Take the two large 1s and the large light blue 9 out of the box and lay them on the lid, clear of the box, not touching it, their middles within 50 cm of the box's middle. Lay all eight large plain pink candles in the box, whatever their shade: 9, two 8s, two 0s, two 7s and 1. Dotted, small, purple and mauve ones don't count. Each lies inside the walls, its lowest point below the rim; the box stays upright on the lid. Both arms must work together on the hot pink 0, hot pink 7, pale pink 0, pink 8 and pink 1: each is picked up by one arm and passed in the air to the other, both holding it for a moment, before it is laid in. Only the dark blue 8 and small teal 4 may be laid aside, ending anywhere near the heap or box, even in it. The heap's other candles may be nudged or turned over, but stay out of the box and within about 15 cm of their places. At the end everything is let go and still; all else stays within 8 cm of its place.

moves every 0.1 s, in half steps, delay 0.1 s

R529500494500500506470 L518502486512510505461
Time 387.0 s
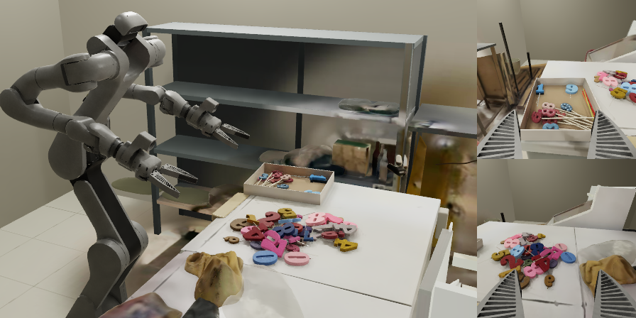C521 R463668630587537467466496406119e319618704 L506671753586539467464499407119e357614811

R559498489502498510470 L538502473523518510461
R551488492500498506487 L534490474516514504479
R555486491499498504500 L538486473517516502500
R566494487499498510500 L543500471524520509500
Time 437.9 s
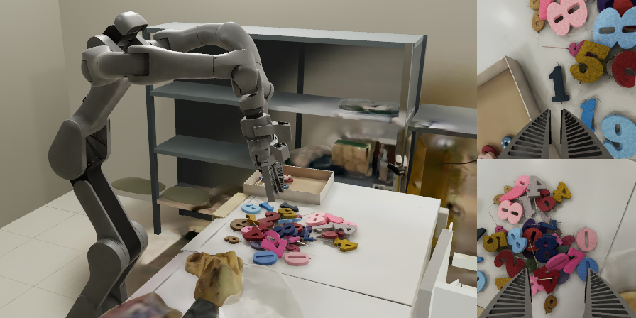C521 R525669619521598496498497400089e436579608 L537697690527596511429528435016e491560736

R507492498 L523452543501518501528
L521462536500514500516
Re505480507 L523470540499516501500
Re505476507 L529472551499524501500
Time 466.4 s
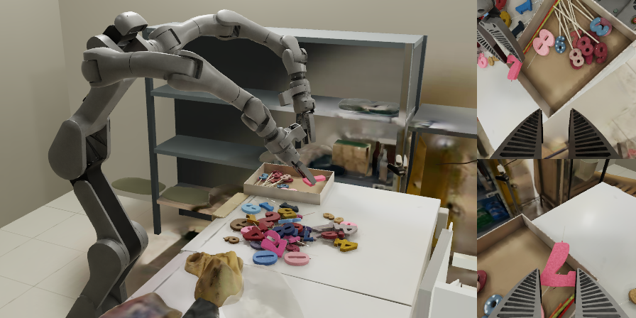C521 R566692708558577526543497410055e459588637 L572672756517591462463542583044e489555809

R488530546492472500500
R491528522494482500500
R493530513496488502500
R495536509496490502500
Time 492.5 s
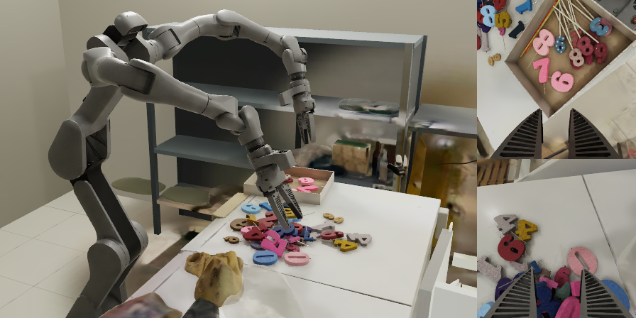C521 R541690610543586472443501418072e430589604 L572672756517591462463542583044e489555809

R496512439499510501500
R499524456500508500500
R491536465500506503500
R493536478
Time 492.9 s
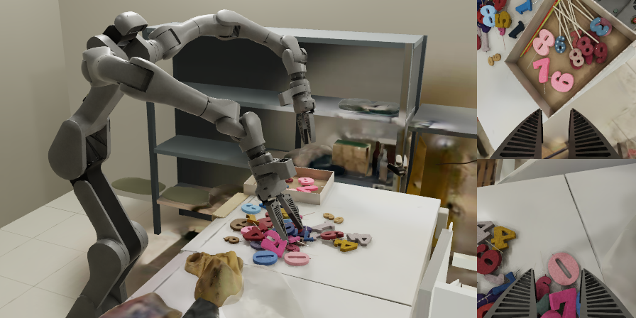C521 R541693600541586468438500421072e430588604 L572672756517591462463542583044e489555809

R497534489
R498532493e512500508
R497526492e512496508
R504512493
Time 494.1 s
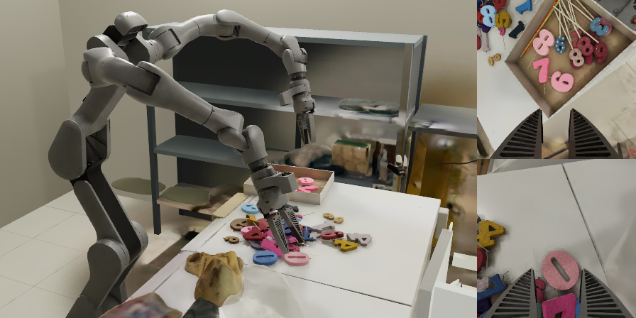C521 R542701597540586468438500421072e433590606 L572672756517591462463542583044e489555809

R497506494
R495506493
R495504493
R495504493
R495506493
R495506493
R495504493
R497504494
R497506494
R495506493
R495504493
R495504493
R495504493
R497504494
R497504494
R498502496
R498502496
R498502496
R498502496
R498502496
hold
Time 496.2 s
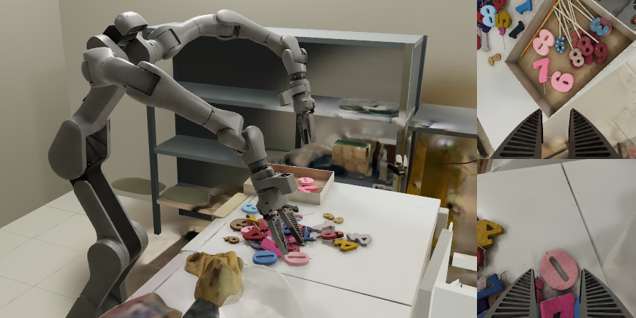C521 R541702597539586468438499422072e433591606 L572672756517591462463542583044e489555809

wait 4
R503504497
R504508496
R503512497
R499512499
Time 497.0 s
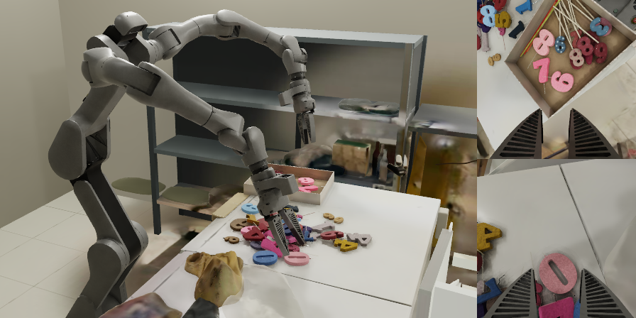C521 R542702595540586468437500422072e433591606 L572672756517591462463542583044e489555809

R497512500
R499516501
R500518500
R499518501
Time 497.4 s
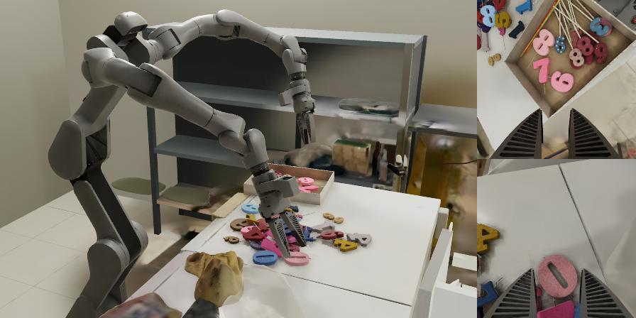C521 R543704594540586468437500422072e434592607 L572672756517591462463542583044e489555809

R499518501
R500518503
R501516501
R500516503
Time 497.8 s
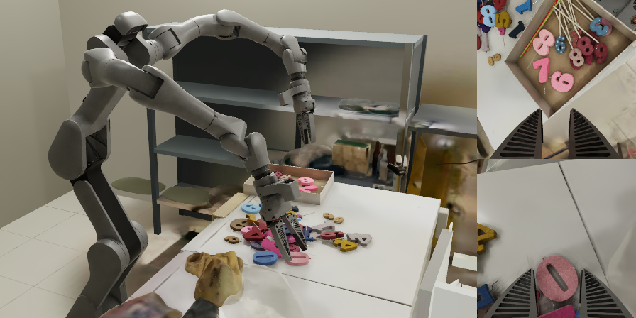C521 R544706594540586468437500423072e435593608 L572672756517591462463542583044e489555809

R500516503
R499512504500498503495
R497508506500498503495
R497504506501500501492
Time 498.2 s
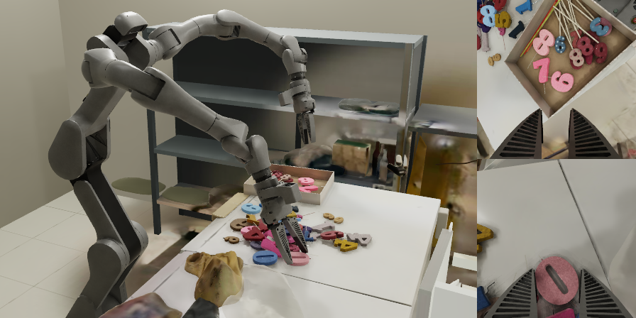C521 R544708593539586467437500422069e436594608 L572672756517591462463542583044e489555809

R497504506501500501492
R497504506501500501492
R499504507501498501495
R498504509501498501495
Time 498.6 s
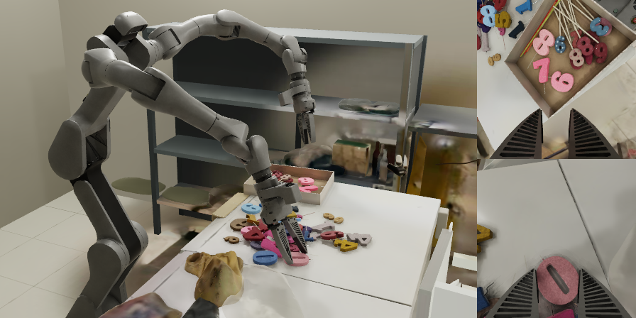C521 R544708593539586467437500423065e436595608 L572672756517591462463542583044e489555809

R498504509500498500506
R498504509
R498504509
R500500500500500500500
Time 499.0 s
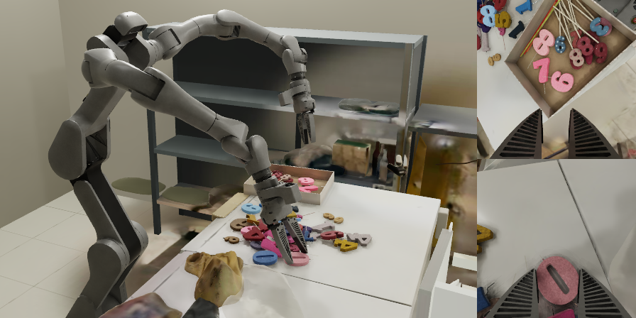C521 R544708593540586468437500423065e436594608 L572672756517591462463542583044e489555810

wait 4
R500492503 L483494477497500497500
R500482503 L467486453495502493500
R502474504 L462478441495504490500
R503480506 L477480460495502493500
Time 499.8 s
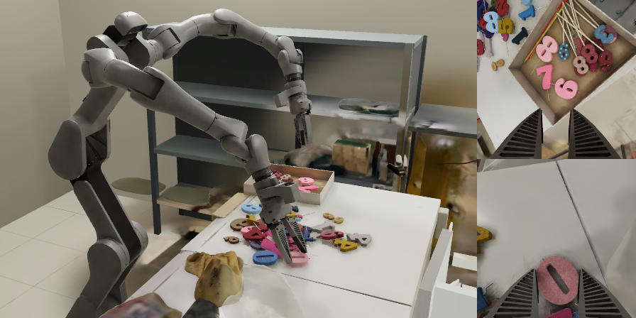C521 R544706592539586467436500423065e435594608 L567671750519590460465544583044e486554813

R503470508 L477480460495502493500
R503456514503498500500 L470482453497502492500
R505446515 L462478441495502490500
R505462513 L477484463495502493500
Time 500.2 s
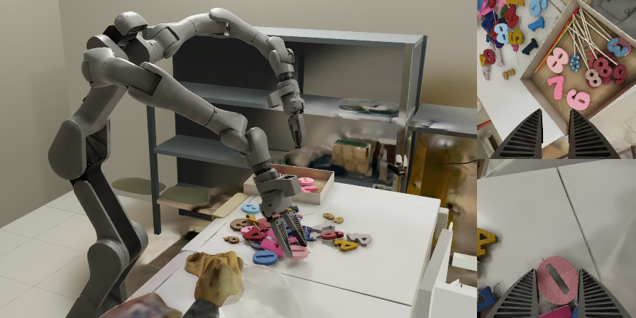C521 R544701593539586467436500423065e434591607 L561668740523588457468548582044e481554819

R506464532508498494500 L477484463495502493500
R504458555515498492500 L470486453495504490500
R507448561518500489500 L461482439492504488500
R508448562516500488500 L463484439492504485500
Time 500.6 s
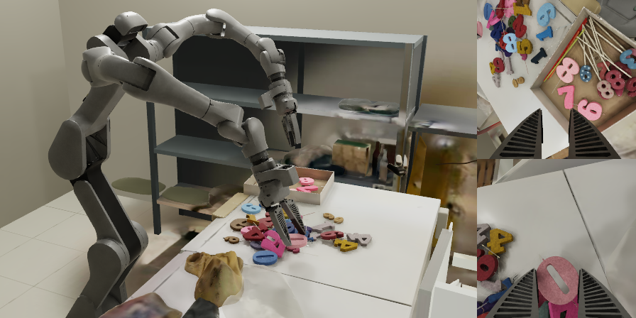C521 R543694600542587473437507422065e431587604 L554666732526585454473552581044e478555823

R507452566516498488500 L463486439491504483500
R507452569519498488500 L462486441491504483500
R509464543512498492500 L477490463494502489500
R509468543511498491500 L478492461494504489500
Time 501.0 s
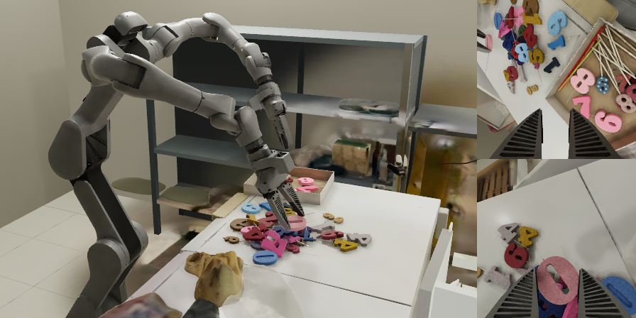C521 R544687611548586483439519423065e425585601 L547664721533580449481558579044e475559827

R507464563515498489500 L472494453492504482500
R506460576519498488500 L459498444491506481500
R508462575519498488500 L458500442489506482500
R505468575519498488500e478520491 L461504445489506479500
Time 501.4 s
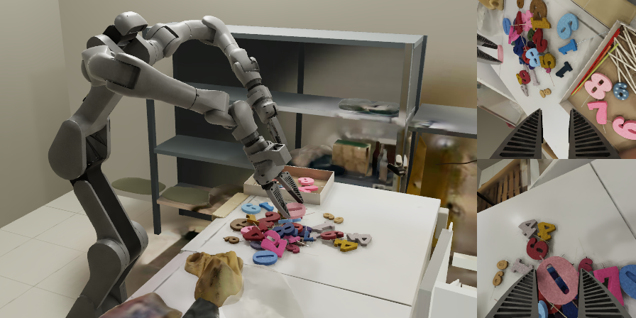C521 R544682623553584493441531425065e422585600 L542662711541572444492564576044e474562828

R506470576519498488500e480526492 L459508447489506479500
R498488574518498489500 L457510447491506481500
R499490575517498491500 L455514448492506479500
R502486578518498489500 L455514448492508479500
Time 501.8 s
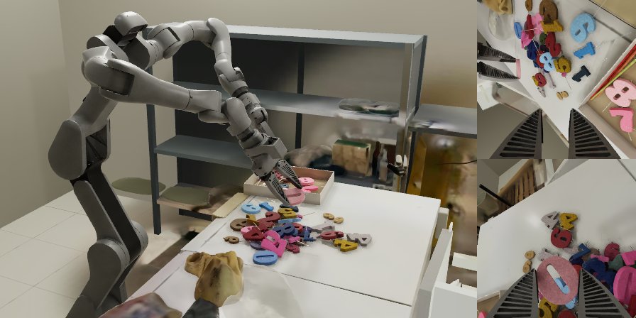C521 R545677636559581503444543429065e418588598 L536662701549562438504570572044e479565825

R502490551512500492500 L465518470495506490500e535530470
R499492551511500494500e493526499 L479520473495504490500e537536466
R503486568514498491500e494532500 L493516464492502482500
R496498572515498492500 L485524460494504483500
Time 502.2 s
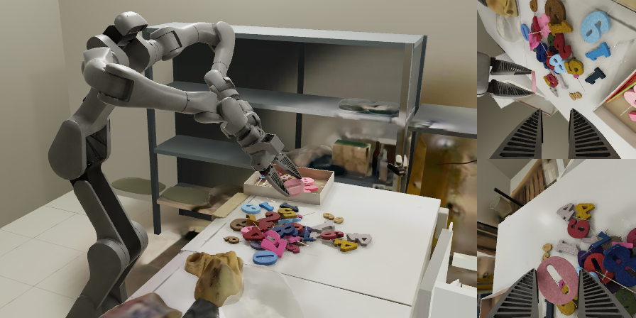C521 R546674649564576511448554434065e417591598 L532662692555550432517572567044e488570816

R498498550511498494500 L485526472498504490500
R502492542510498493500 L499520477497502492500e523540469
R502490542510498493500 L510514480497502489500e519540474
R503490541508498494500 L511524488498500490500
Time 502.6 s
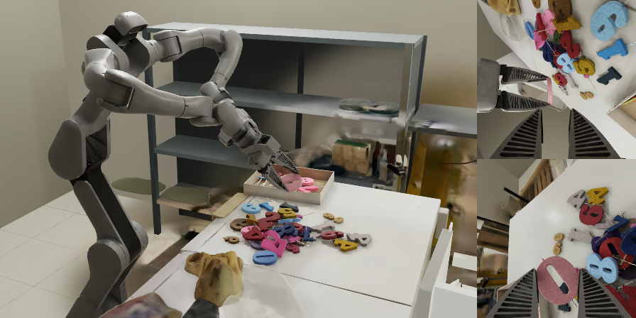C521 R545674659567572518451561438065e416595598 L531664686557542430526572564044e496578806

R504488534507498495500 L509516487498500493500
R503490530507498495500 L505512488497502494500
R501492525506500497500e499518501 L505506488497502494500
R502494521e499518501 L507504493
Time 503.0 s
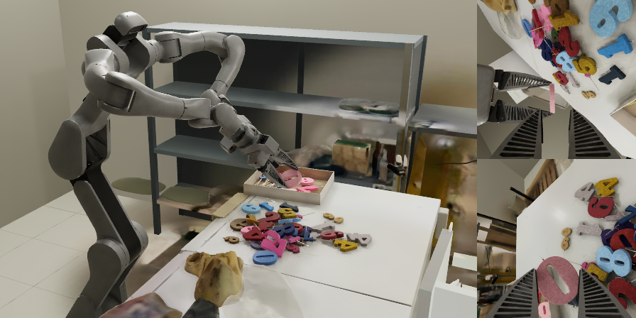C521 R545673665569569522453565441065e416597598 L533667684559538429530572563044e498583802

R499500516503498497500 L504502493498500496500
R499498516 L505502494
R501492517503498497500 L504502493498500496500
R504490517 L507502493
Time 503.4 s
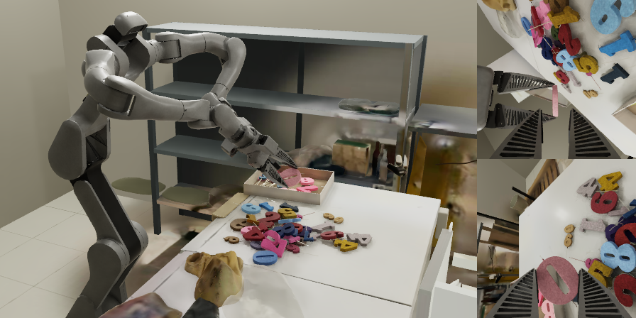C521 R545674667569568523454567442065e416599599 L534668682560536428531572562044e499585800

R503490514 L503502494500500497500e497514503
R503492511 Le496512507
R502494507 L497508503
R503492506
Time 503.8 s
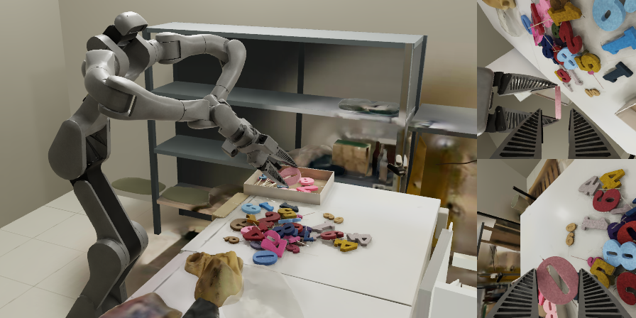C521 R545673668570568523454567442065e416599599 L535668681560534428533572562044e499586800

R503492506
R503492506
R503492506
R503492506
R503492506
R502496504
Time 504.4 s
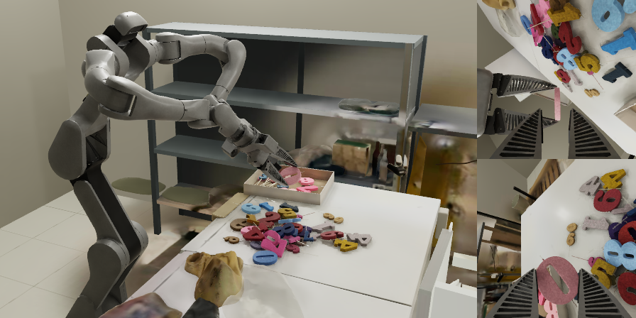C521 R545673669570568524454567442065e416599599 L535668681560535428532571562044e499587800

hold
hold
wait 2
L514508488
L524514476
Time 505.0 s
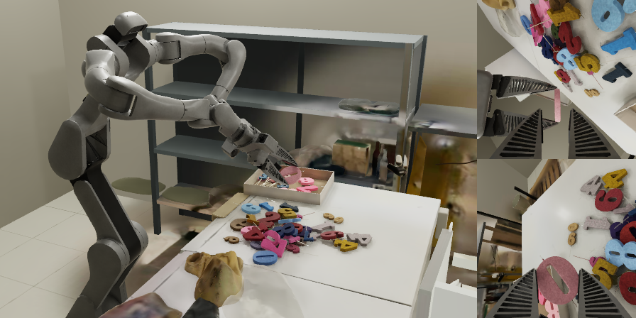C521 R545672669570567524455568442065e416599599 L535668681561534428533571562044e500587799

L519520477
L510520480501498501500
L509516484
L511514488
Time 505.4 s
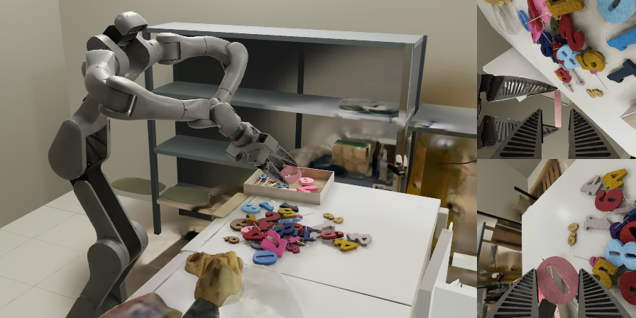C521 R545672669570567524455568442065e416599599 L539670676561534429533571562044e501588795

L510510493
L504508493
L504508493e499506501
L505508491e499506501
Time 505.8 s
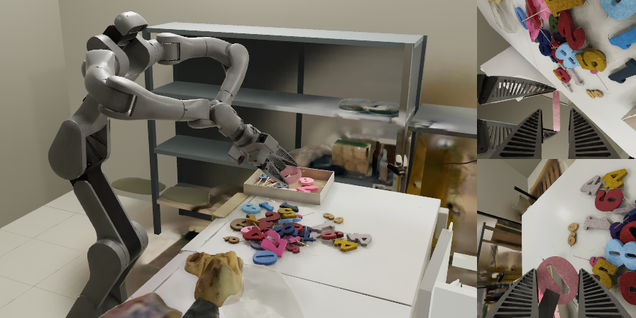C521 R545672669570567524455568442065e416599599 L541671674561534429532571562044e502589793

L505512494
L505508494
L503508494
L501506496501500501495
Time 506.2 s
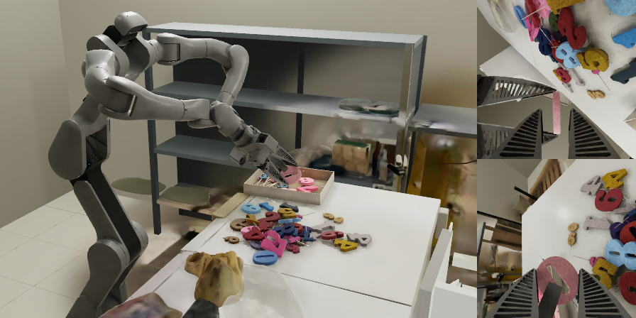C521 R545672669570567524455568442065e416599599 L543672673562534429532571562044e502590793

L499506499501500501495
L500504500501500501492
L500502500499500501492
L501502501499500501492
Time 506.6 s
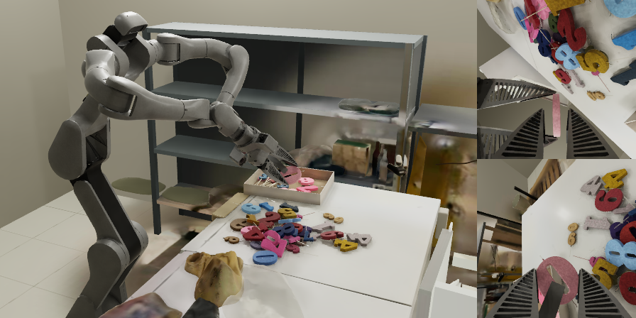C521 R545672669570567524455568442065e416599599 L542673673561535429532571563037e502591792

L501502501500500500492
L500504503501500501492
L500502503501500501492
L500502503501500501492
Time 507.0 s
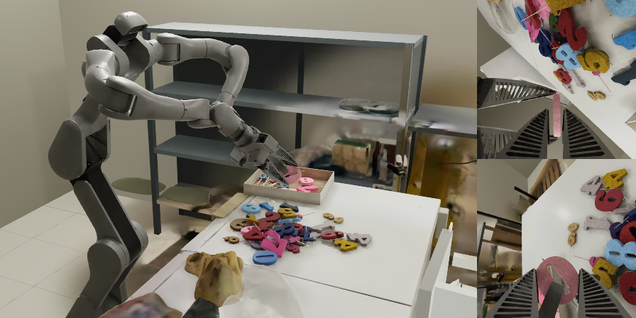C521 R545672669570567524455568442065e416599599 L543672672561535429533571562021e502591792

L501502501500498500492
L499504501500498500493
L497502500499500501495
L499500501500500500495
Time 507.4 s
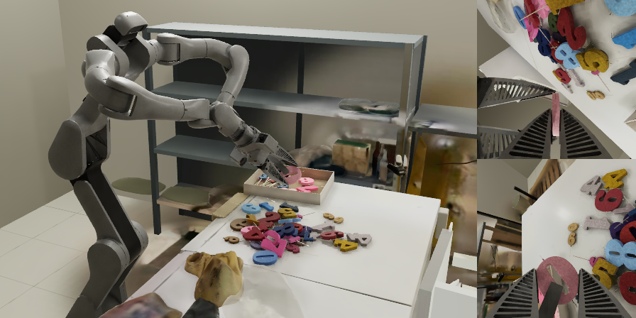C521 R545672669570567524455568442065e416599599 L543672673561535429532571563012e502591792

L500502500500500500495
L500502500500500500506
hold
hold
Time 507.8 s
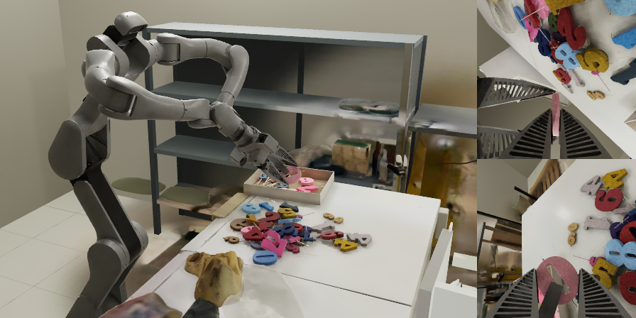C521 R545672669570567524455568442065e416599599 L543672673561535429532571563011e502591792

hold
hold
R500500500501500499516
R500500500501500499516
R499502499500500500511
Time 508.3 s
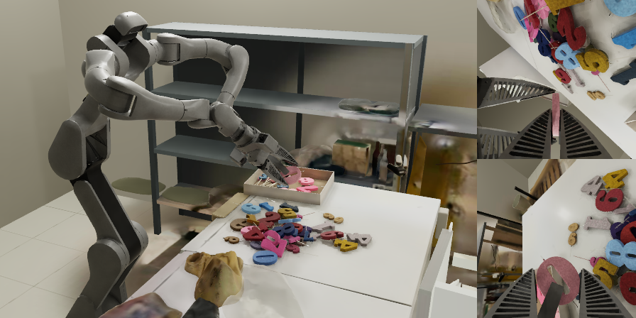C521 R546672669570567524455568442074e416599599 L543673673561535429533571563012e502591792

hold
hold
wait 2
R491484483
R485468470
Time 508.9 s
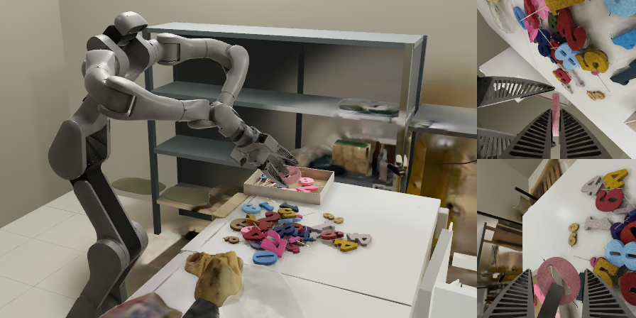C521 R545672668570567524455568442080e415599599 L543673673561535429532571563012e502590793

R477482451500500503495 L511506518499504510500
R472502439500498508495 L524514536495506520500
R473512443500498508492 L533506538497506519500
R473516440499498507492e463504493 L536508541498504517500
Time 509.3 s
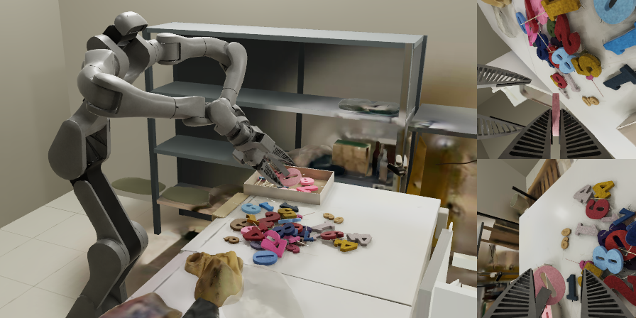C521 R541670659568569524454566441074e408597596 L544676677555539426527575561012e499588800

R468524438499498510492 L534506540495506517500
R467526432498498511492 L534506540495506517500
R469526433499498510492 L536508541497506519500
R469522433499498510492 L534510540497506519500
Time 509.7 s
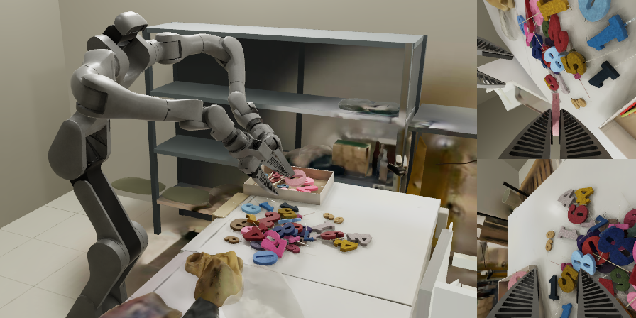C521 R535674647564573524451563439061e402597595 L549679684546544423519580557012e495583809

R469522436499498510500 L534510540495506517500
R469524436499498510500 L531512540497508519500
R467526435499498510500 L531514540497508519500
R466526436499498510500 L531512537497506519500
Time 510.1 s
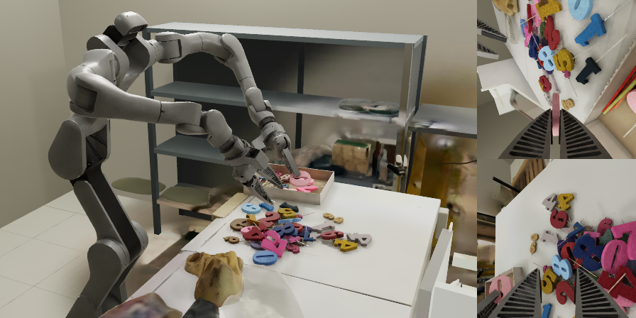C521 R530678635559577524448559438055e399596595 L555683692536548420510583554012e493581811

R466524436498496509500 L527516536497506519500
R467524435498496509500 L527518536497508519500
R468526438499498510500 L524520536497508519500
R468528438499498510500e501512501 L518524530498508517500
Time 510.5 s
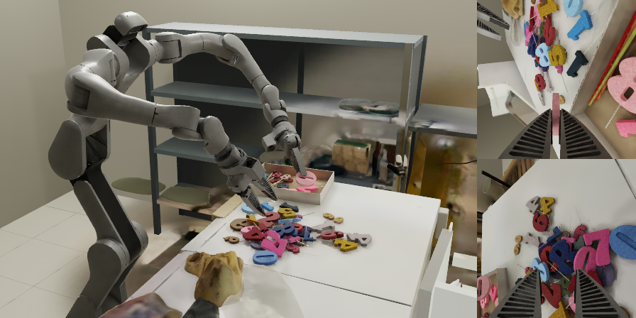C521 R524682622553581524446555436055e397596595 L561686700526549417502586551012e496581807

R466528436499496510500e507512501 L514530526498506517500
R466532445499498510500 L511528521498506514500
R477536460500498508500 L508532515499504510500
R488538475500498506500 L503534511500504508500e511540467
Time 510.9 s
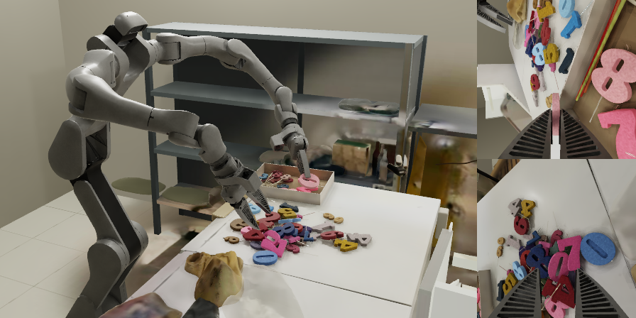C521 R519686610549584524444551434055e398597595 L565690705518550415495587550012e500585799

R488538484500498506500 L500532508499502507500
R491536495 L493536510500502506500
R496534502 L492528503
R495530506 L494518500
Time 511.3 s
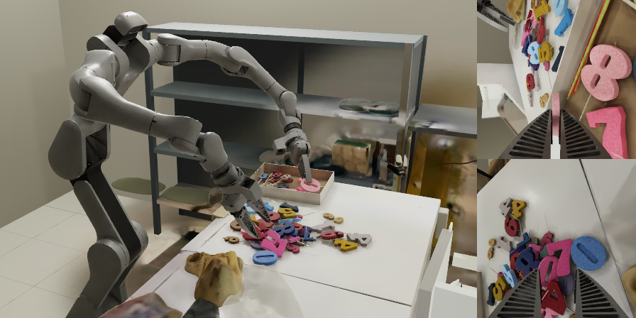C521 R519692606547585524444549433055e401599595 L566696706516549415492587549012e501591794

R496526504 L494516500
R499522501 L494512500
R497520500 L494510500
R499520499 L497510500
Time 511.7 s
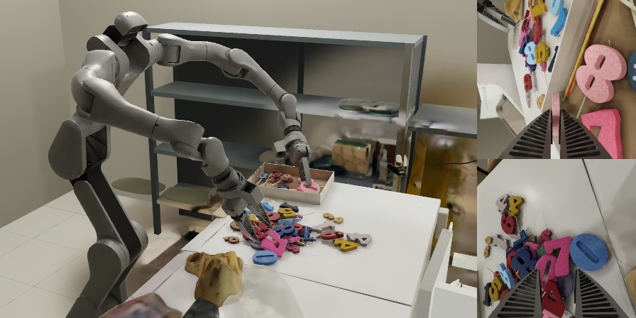C521 R519695607546585524444549433055e402600596 L566698706516550415492587549012e501594792

R499520499 L497510500
R497518500 L494510500
R496514499 L494506500501502501527
R496510499 L494504500501502501527
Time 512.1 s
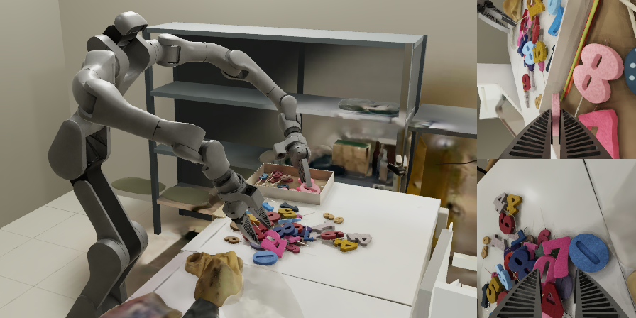C521 R519697607546585524444549433055e403600596 L566700706515550415492587549016e502595791

R496508499 L497502500501502499517
R496508499
R496508499
R496508499
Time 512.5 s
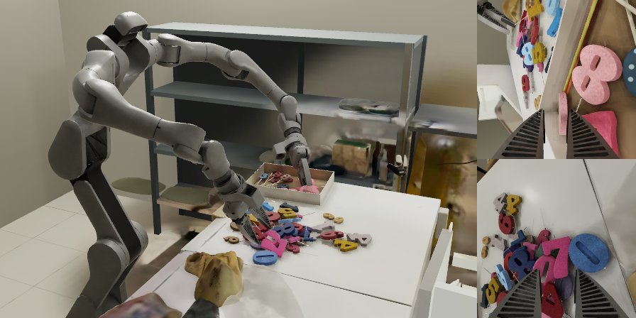C521 R519697607546585524444549433055e403601596 L565700706515550415492587549037e502595791

R496508499
R494508497
R496504499
hold
